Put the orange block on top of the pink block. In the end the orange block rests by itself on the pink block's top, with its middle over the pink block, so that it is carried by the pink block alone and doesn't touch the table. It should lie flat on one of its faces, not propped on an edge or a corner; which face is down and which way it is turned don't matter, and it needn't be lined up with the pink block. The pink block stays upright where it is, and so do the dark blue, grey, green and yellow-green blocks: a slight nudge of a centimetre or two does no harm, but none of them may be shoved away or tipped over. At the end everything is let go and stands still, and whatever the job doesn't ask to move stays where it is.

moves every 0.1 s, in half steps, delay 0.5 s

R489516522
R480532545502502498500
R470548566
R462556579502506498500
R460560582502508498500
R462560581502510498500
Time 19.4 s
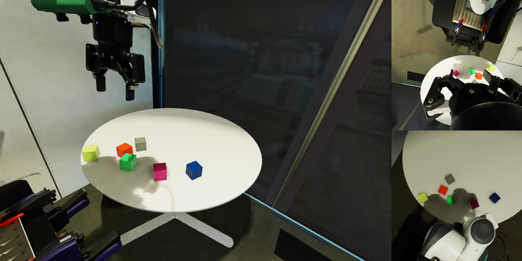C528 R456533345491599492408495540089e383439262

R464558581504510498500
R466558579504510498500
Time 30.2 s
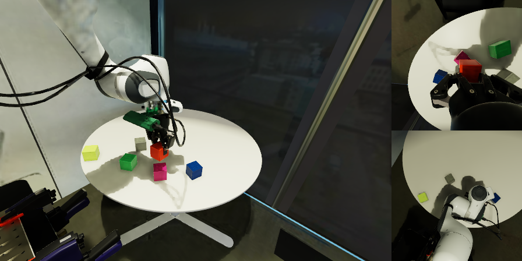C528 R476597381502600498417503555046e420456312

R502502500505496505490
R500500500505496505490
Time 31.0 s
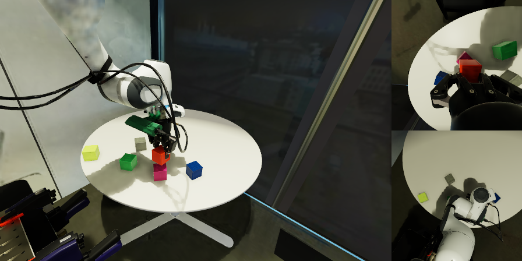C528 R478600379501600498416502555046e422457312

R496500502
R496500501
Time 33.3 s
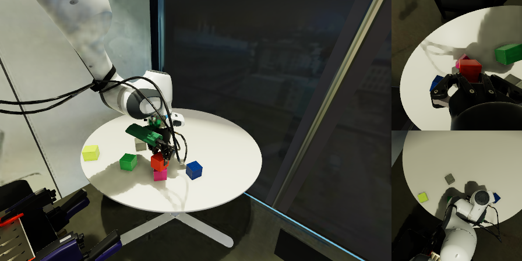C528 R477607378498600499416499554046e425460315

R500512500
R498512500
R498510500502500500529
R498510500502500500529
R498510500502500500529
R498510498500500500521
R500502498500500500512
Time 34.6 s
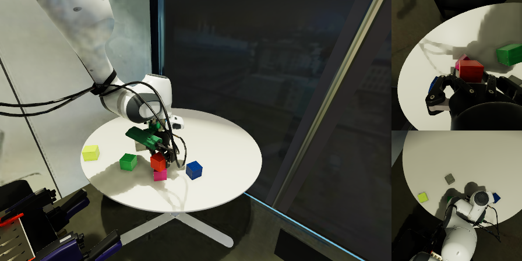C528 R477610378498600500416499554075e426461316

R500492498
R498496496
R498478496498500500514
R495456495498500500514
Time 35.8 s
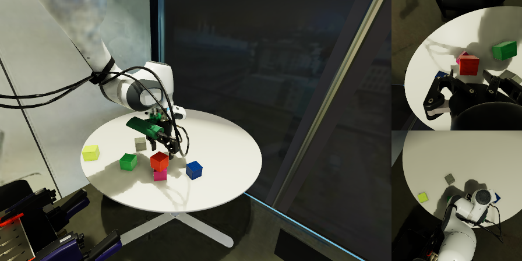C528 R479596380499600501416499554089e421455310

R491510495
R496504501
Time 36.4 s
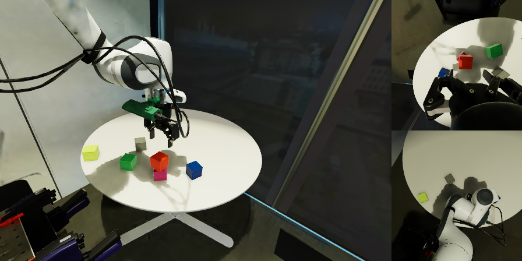C528 R477586377499600500416499554089e416450305

R505498505
R505498505
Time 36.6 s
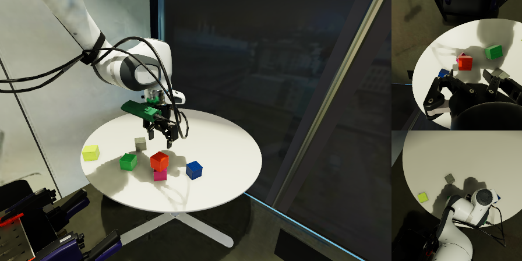C528 R476586377499600500415499553089e416450305

R504498503
R502500504
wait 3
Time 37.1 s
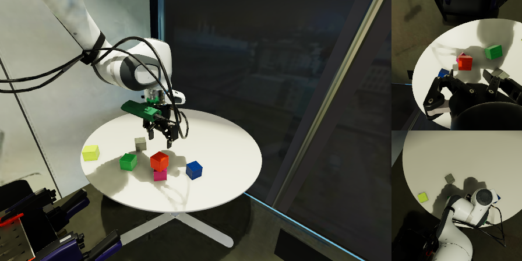C528 R477586378499600500415499553089e416450305

hold
hold
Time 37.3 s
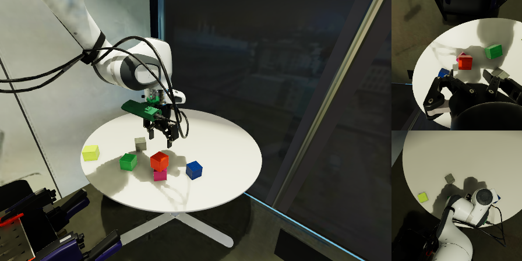C528 R477586378499600500415499553089e416450305

hold
hold
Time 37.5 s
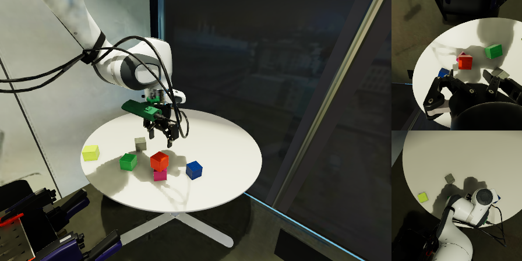C528 R477586378499600500415499553089e416450305

hold
hold
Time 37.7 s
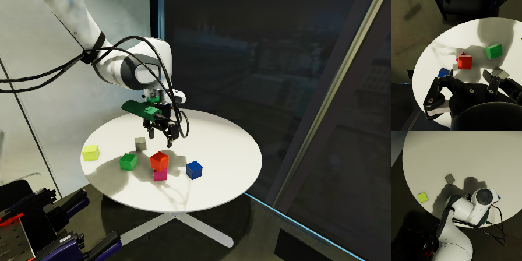C528 R477586378499600500415499553089e416450305

hold
hold
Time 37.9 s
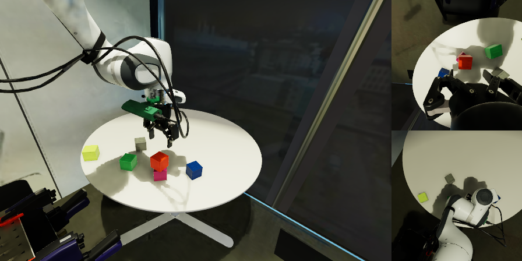C528 R477586378499600500415499553089e416450305

hold
hold
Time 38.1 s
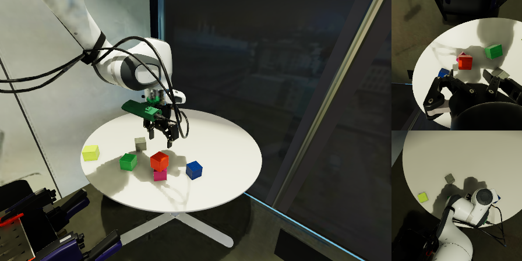C528 R477586378499600500415499553089e416450305

done
